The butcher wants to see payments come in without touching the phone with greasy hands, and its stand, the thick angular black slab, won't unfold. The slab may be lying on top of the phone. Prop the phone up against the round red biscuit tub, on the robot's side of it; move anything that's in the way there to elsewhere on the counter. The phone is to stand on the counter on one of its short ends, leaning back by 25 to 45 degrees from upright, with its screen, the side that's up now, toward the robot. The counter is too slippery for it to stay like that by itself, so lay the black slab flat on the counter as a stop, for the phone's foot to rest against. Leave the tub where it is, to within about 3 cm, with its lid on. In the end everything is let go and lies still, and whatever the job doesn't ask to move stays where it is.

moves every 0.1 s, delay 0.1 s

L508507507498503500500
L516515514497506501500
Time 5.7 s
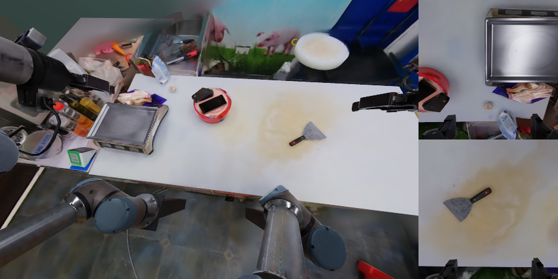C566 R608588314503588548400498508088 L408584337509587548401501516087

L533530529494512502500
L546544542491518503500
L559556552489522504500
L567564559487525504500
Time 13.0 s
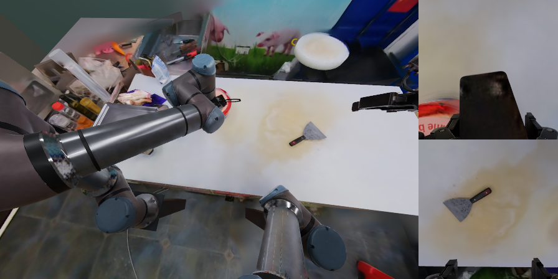C566 R608588314503588548400498508088 L492658349500600500426500433076

L509529460500430500490
L507538469500430500490
L506555476500447500490
L504569482500463500490
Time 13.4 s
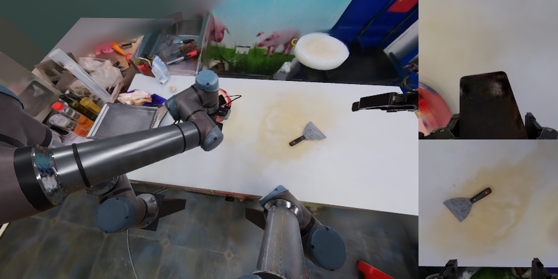C566 R608588314503588548400498508088 L494663341500600500468500405076

L502568488499479500490
L501562492499490500490
L500544496499495500490
L500528497
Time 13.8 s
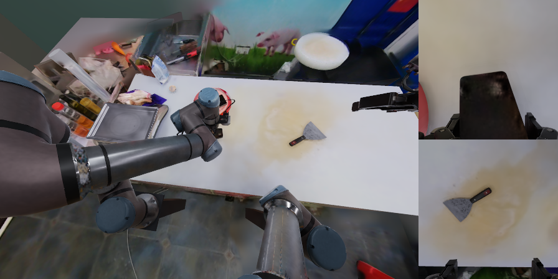C566 R608588314503588548400498508088 L495680337501600500492500400076

L500516498
L500509499
L500505499
L500503499
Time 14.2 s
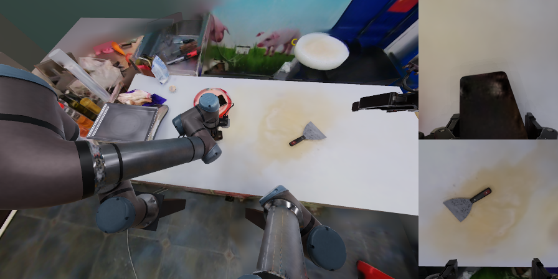C566 R608588314503588548400498508088 L495683337501600500493500400076

L500502500
hold
hold
hold
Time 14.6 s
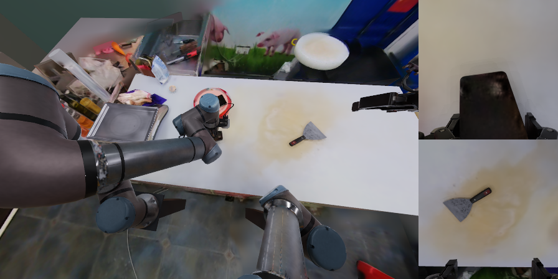C566 R608588314503588548400498508088 L495684337501600500493500400076

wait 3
L500506500
L501512500501499500490
L501515500
L500516499
L500512499
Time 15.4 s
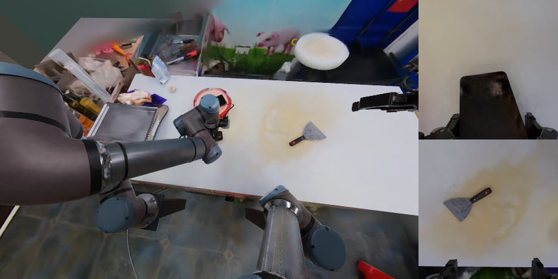C566 R608588314503588548400498508088 L495686337501600500493500400076

L499508499
L499505499
L499503499
L499502499
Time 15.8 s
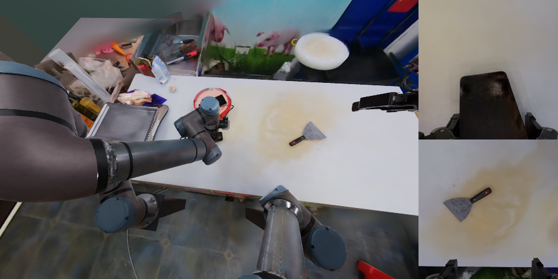C566 R608588314503588548400498508088 L495688337501600500494500400076

hold
hold
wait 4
L500500500500500500514
L500500500500500500511
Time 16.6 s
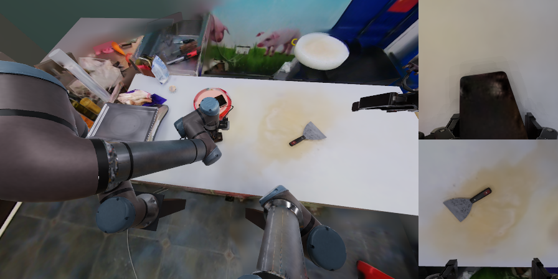C566 R608588314503588548400498508088 L495689337500600500494500400076

L500500500500500500511
L500500500500500500511
L500500500500500500510
hold
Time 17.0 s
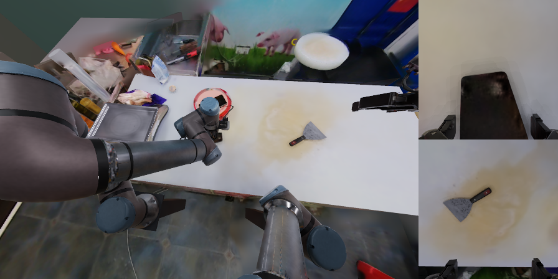C566 R608588314503588548400498508088 L495689337500600500494500400087

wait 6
L500488501
L500476501
L501451507500495497500
L503429513500490493500
L504415527500483488500
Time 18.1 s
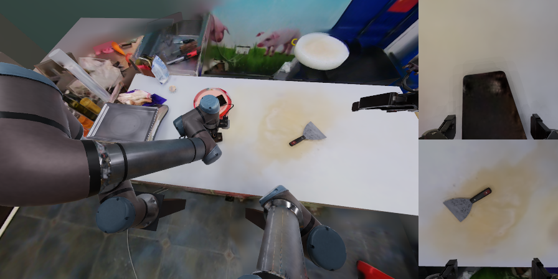C566 R608588314503588548400498508088 L495684337501600500495500400087

L505408540501477484500
L506420562502474482500
L506434580502472481500
L507456596503474482500
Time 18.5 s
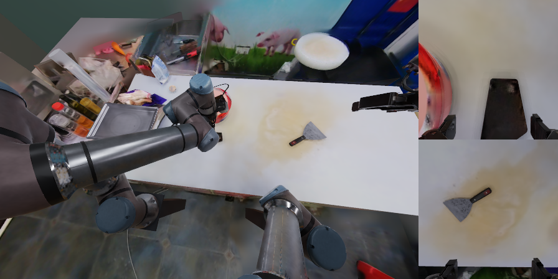C566 R608588314503588548400498508088 L496664346512599502511501401087

L507474607504476484500
L507493603504477485500
L506507597505477486500
L504517573504483489500
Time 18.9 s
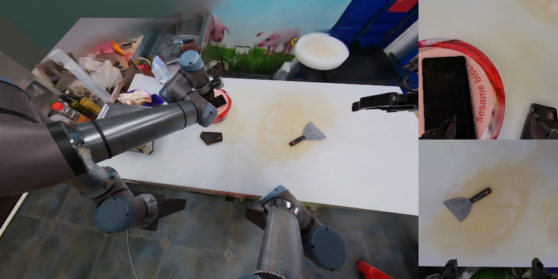C566 R608588314503588548400498508088 L498656370524597509532500405087

L503523551503488492500
L502519530502493495500
L501514516501496498500
L500508508
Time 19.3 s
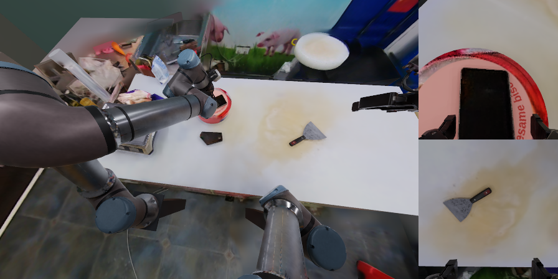C566 R608588314503588548400498508088 L499661384530594515543500410087

L500504504
L500501503
L500500502
hold
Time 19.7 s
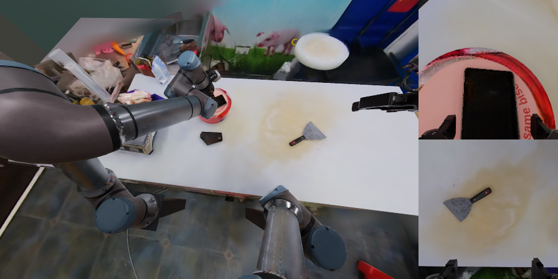C566 R608588314503588548400498508088 L499663385530594515544500410087

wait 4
L500507500
L499515501500498499500
L499520501
L499523501
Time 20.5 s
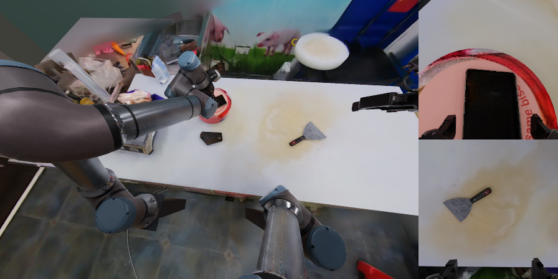C566 R608588314503588548400498508088 L499663386530594516545500411087

L499520500
L499517500
L499512499
L499508499
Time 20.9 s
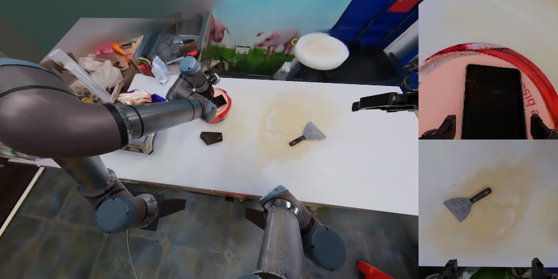C566 R608588314503588548400498508088 L499668386531594516546500411087

L500505499
L500503499
L500502499
L500502499
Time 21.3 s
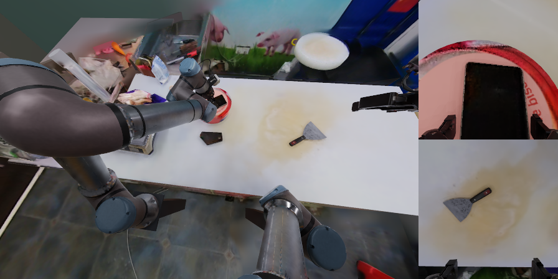C566 R608588314503588548400498508088 L499669386531594516546500411087

hold
hold
hold
hold
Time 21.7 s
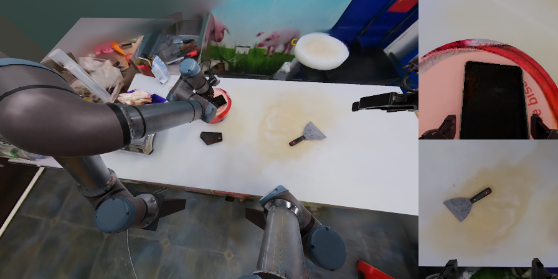C566 R608588314503588548400498508088 L499670386531594516546500411087

hold
L500499500500500500460
L500499500500500500460
L500499500500500500460
hold
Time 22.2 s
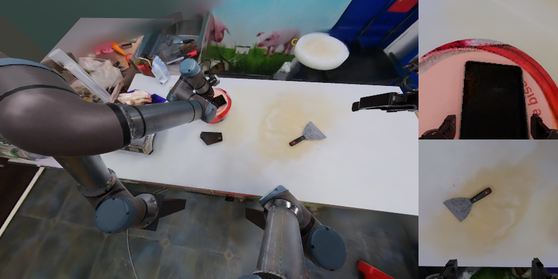C566 R608588314503588548400498508088 L499670386531594516546500411080

L500499500500500500460
L500499500500500500460
L500499500500500500460
hold
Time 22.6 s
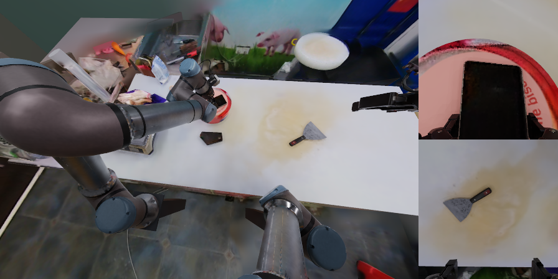C566 R608588314503588548400498508088 L499670386531594516546500411080

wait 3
L500488500
L500476499
L500471498499513506490
L499470496497525512490
L498475493497538519490
L497480491497548524490
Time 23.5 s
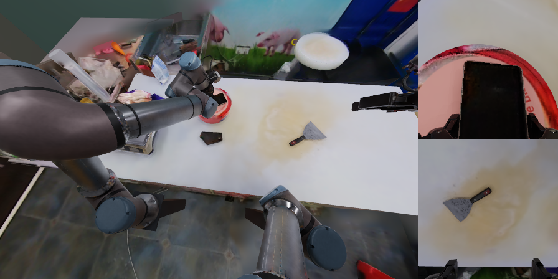C566 R608588314503588548400498508088 L499664385528595512538501408080

L496484486500553527490
L495487482502556529490
L494489477505558529490
L494488473508559529490
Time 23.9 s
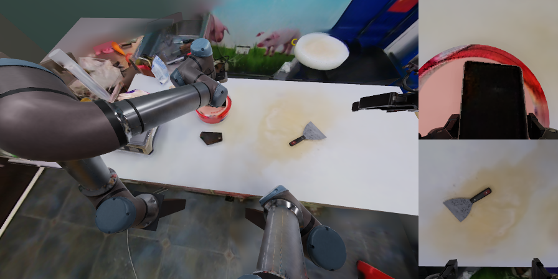C566 R608588314503588548400498508088 L498659382510599504497504400080

L494487469512559527490
L494485466515559525490
L494489466518559523490
L494490469521559521490
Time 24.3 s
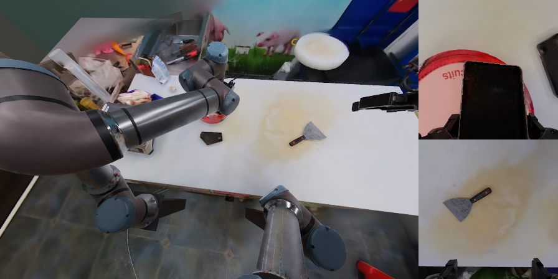C566 R608588314503588548400498508088 L496656374489598515443507418080

L496493473524559518490
L496496476525559516490
L497499479527558512490
L498502481528558509490
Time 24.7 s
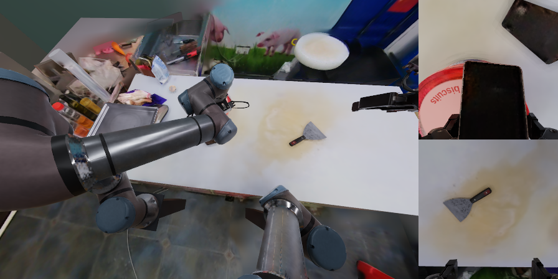C566 R608588314503588548400498508088 L496655369489592537413509451080

L497516480523547506490
L496529478518536504490
L496536482512522502490
L497538487507513501490
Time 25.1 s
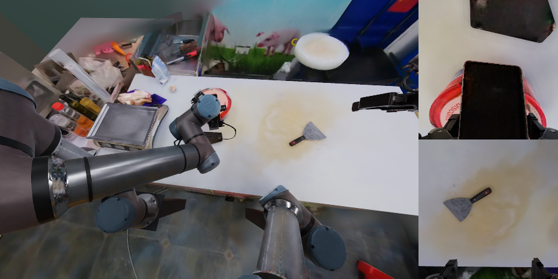C566 R608588314503588548400498508088 L496658363505582557401509495080

L498530492503506501490
L498521495502503501490
L499513497
L499508498
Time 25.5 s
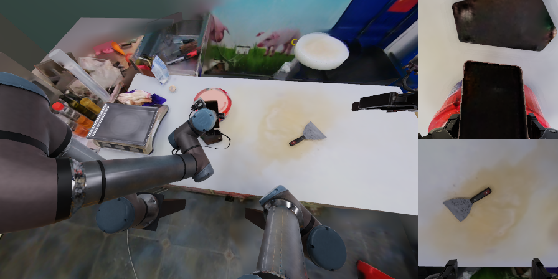C566 R608588314503588548400498508088 L495664362507580559400509500080

L499505499
L499503500
L499502500
hold
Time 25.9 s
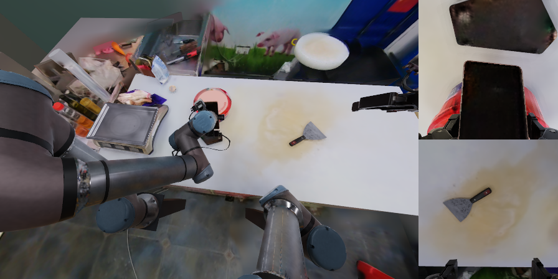C566 R608588314503588548400498508088 L495666361507580560400508501080

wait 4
L499508497
L499517495502500499490
L499522493
L499524493
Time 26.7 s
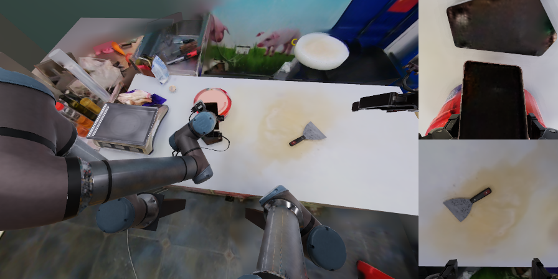C566 R608588314503588548400498508088 L495668361507580560400508501080

L499521494
L499517495
L500511497
L500507498
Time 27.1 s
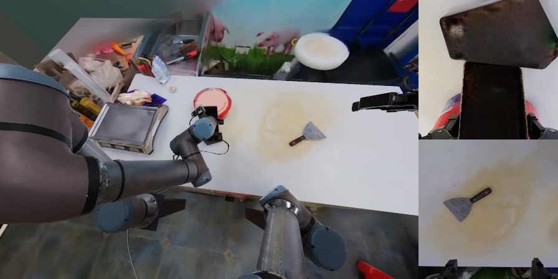C566 R608588314503588548400498508088 L495673359508579561400509501080

L500504499
hold
hold
hold
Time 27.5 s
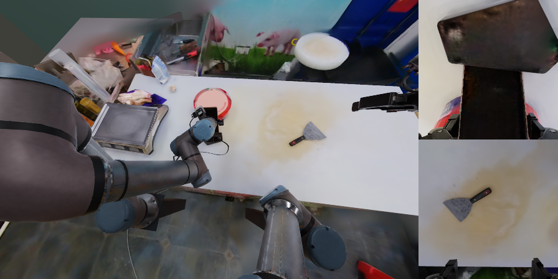C566 R608588314503588548400498508088 L495674359508579561400509501080

L500500500500500500514
L500500500500500500508
L500500500500500500508
L500500500500500500508
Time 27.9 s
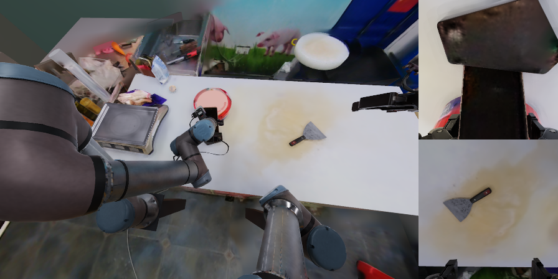C566 R608588314503588548400498508088 L495674359508579561400509501080

L500500500500500500507
hold
hold
hold
